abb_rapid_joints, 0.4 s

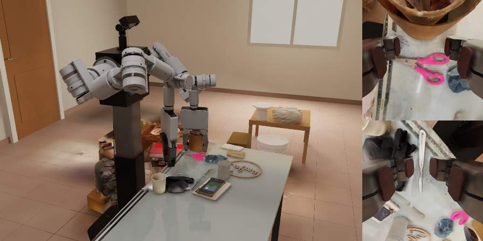R joints -150 -73 -34 105 -65 62 -147, 342 -204 80, -1 0 -100, -61 79 1, 41. L joints -139 -107 153 -72 146 -120 11, 383 124 26, -3 22 -97, 99 14 0, 102. Camera 939 -1681 895, -32 88 -34, 94 34 0
T_ROB_R: MoveAbsJ [-149.8,-72.9,-34.1,105.0,-64.9,62.0,-147.4], vmax, fine, tool0;
T_ROB_R: g_MoveTo 41.3;
T_ROB_L: MoveAbsJ [-138.5,-106.6,152.8,-71.9,146.2,-119.7,11.1], vmax, fine, tool0;
T_ROB_L: g_MoveTo 101.5;

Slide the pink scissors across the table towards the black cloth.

T_ROB_R: g_MoveTo 40.6;
T_ROB_L: MoveAbsJ [-138.4,-106.7,152.8,-71.4,146.2,-119.4,11.3], vmax, fine, tool0;
T_ROB_L: g_MoveTo 101.2;
